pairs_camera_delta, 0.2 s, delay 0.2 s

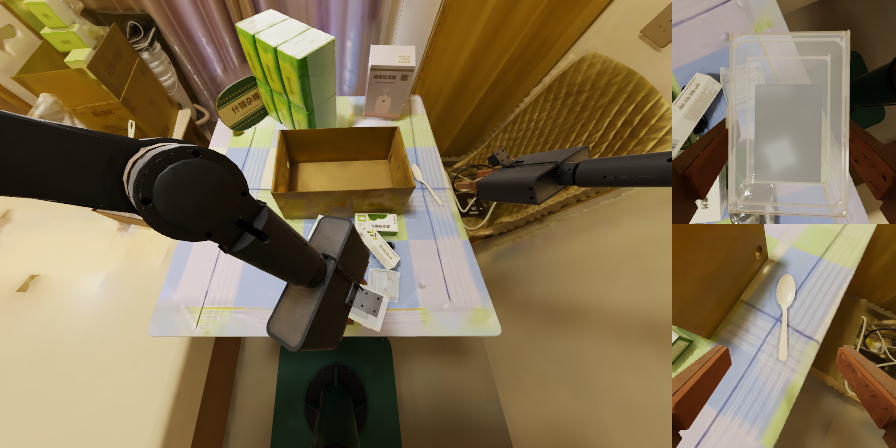R 321 -105 441, -31 -17 93, 87 -46 20, 62. L 32 128 315, 39 52 76, -39 84 -37, 56. Base. Head 0 66. Camera 494, 0 -41 -91

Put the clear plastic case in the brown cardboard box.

R: position x=+0 y=+0 z=+0 rotation rx=+0.1 ry=+0.0 rz=+0.1 grip=-1 | L: position x=+16 y=-83 z=+32 rotation rx=-1.5 ry=-6.3 rz=-12.3 grip=-6 | base forward=+0 left=+0 turn_left=+0.0 | head pan=+0.0 tilt=-0.1
